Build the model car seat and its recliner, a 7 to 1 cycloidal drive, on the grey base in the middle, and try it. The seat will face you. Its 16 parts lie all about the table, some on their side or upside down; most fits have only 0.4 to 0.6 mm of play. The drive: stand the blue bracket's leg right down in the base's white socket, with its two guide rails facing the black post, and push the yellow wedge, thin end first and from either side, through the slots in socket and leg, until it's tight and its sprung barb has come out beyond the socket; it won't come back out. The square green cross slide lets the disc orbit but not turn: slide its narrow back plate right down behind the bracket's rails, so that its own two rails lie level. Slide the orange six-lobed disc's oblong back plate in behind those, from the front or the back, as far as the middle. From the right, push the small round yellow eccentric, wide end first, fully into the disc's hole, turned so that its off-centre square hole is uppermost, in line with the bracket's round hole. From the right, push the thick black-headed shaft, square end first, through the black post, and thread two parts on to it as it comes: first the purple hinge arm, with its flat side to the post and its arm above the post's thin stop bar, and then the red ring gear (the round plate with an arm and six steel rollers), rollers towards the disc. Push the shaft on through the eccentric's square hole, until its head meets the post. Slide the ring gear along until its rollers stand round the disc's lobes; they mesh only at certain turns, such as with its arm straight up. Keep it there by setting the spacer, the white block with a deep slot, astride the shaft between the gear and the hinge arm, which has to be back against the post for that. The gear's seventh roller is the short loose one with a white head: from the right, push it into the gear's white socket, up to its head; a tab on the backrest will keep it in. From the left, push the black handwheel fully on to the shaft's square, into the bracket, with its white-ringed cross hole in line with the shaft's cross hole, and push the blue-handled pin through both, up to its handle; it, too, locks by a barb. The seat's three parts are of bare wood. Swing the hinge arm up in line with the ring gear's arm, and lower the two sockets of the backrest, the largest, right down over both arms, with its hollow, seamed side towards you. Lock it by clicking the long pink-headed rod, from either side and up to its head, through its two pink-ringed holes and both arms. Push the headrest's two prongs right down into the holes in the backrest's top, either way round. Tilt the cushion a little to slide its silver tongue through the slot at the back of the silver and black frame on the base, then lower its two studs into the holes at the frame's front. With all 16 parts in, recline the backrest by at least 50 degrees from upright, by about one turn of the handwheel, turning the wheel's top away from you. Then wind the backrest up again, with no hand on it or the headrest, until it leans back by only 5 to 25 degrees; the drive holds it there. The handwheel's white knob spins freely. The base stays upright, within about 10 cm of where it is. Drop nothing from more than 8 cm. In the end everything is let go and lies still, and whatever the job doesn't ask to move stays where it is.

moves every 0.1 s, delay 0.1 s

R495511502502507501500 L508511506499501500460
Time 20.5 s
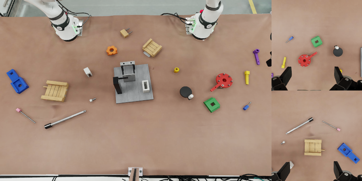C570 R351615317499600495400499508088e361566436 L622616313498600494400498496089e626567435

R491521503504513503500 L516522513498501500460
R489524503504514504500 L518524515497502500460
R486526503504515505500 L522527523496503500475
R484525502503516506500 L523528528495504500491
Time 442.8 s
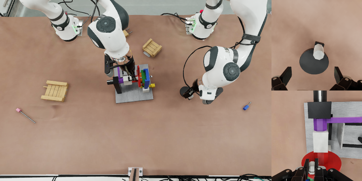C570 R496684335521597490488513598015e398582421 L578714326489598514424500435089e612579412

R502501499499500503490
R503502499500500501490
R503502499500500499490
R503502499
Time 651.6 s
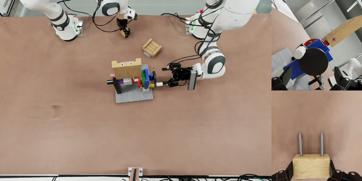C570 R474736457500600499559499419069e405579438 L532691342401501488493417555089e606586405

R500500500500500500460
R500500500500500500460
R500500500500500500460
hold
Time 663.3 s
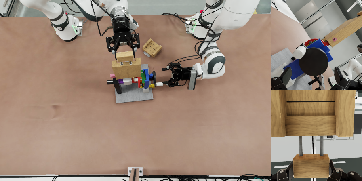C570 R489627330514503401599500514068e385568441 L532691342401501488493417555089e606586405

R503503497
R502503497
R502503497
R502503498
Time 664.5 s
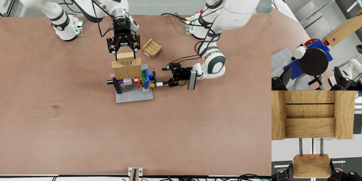C570 R490628330514502401599500514068e386569440 L532691342401501488493417555089e606586405

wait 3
R500502500
R501504500
R501507500
R501509500
R500510501
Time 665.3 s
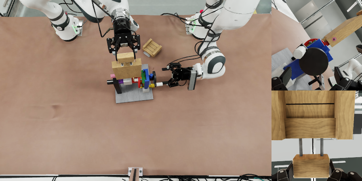C570 R490628330514503401599500514068e386569440 L532691342401501488493417555089e606586405

R500510501
R500509501
R500509502
R500508502
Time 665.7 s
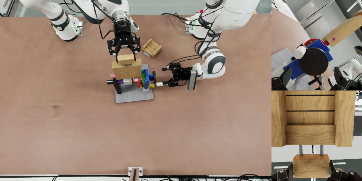C570 R490631329513504401599501514068e387570439 L532691342401501488493417555089e606586405

R500506503
R500506503
R500506503
R500507503
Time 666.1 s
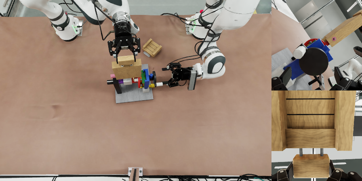C570 R490633329513504401599501513068e388570438 L532691342401501488493417555089e606586405

R500508503
R500508503
R500508503
R500508503
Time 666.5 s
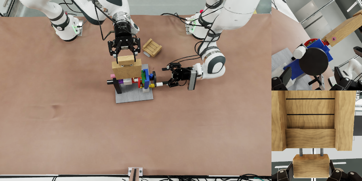C570 R490633329513503401599501513068e388570438 L532691342401501488493417555089e606586405

R500508503
R500508503
R500508503
R500508503
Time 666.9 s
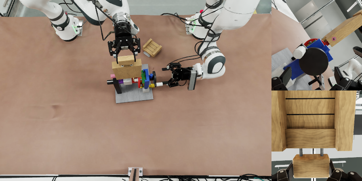C570 R490632329513502401599501513068e388570438 L532691342401501488493417555089e606586405

R500508503
R500508502
R500508502
R500508502
R500508502
R500508502
R500507502503500500490
R500506501505500501490
R501506501506500501490
R501506500507500501490
R500507500507500501490
R500507500507500501490
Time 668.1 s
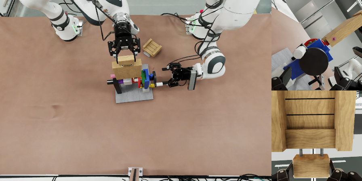C570 R490633329514502401599500514068e388570438 L532691342401501488493417555089e606586405

R500506501506500501490
R500506501506500501490
R500506501506500501490
R500506501506500501490
R500506501506500501490
R500506501506500501490
R500506501506500501490
R500506501506500501490
R500506501506500501490
R500506501506500501490
R500506501506500501490
R500506501506500501490
R500506501506500501490
R500506501506500501490
R500506501506500501490
R500503501503500500490
R500499501500500500490
R500499501500500500520
R500499501500500500520
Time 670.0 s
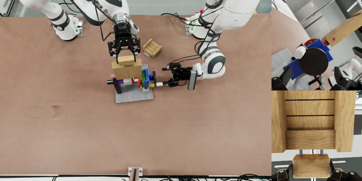C570 R490633329514502401599500514068e388570438 L532691342401501488493417555089e606586405

R500499501500500500520
R500498500500500500514
R498492499
R498488498
